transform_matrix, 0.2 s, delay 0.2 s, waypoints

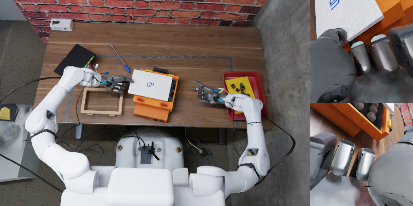R 529 -248 130, 38 93 0, -1 0 100, 91, tips -33 -105 249, -33 -214 250, -3 -137 150, 18 -140 143, 34 -152 127. L 545 98 142, -1 -99 -13, -6 13 -99, 5, tips -39 159 232, -40 170 232, -19 146 142, 0 150 132, 19 159 122. Camera 29 -29 1306, 32 0 -95, 3 -100 1
right matrix: -0.927 -0.006 0.376 0.529 0.376 0.004 0.927 -0.248 -0.008 1.000 -0.002 0.130; gripper: 0.091; thumb: -0.033 -0.105 0.249; index: -0.033 -0.214 0.250; middle: -0.003 -0.137 0.150; ring: 0.018 -0.140 0.143; little: 0.034 -0.152 0.127
left matrix: -0.998 -0.062 -0.006 0.545 -0.003 0.135 -0.991 0.098 0.062 -0.989 -0.135 0.142; gripper: 0.005; thumb: -0.039 0.159 0.232; index: -0.040 0.170 0.232; middle: -0.019 0.146 0.142; ring: 0.000 0.150 0.132; little: 0.019 0.159 0.122

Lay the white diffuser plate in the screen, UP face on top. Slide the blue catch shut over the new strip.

right matrix: -0.927 -0.004 0.376 0.529 0.376 0.003 0.927 -0.248 -0.005 1.000 -0.001 0.130; gripper: 0.094; thumb: -0.033 -0.106 0.249; index: -0.032 -0.213 0.250
left matrix: -0.998 -0.059 0.000 0.557 -0.008 0.128 -0.992 0.094 0.059 -0.990 -0.128 0.128; gripper: 0.000; thumb: -0.039 0.158 0.232
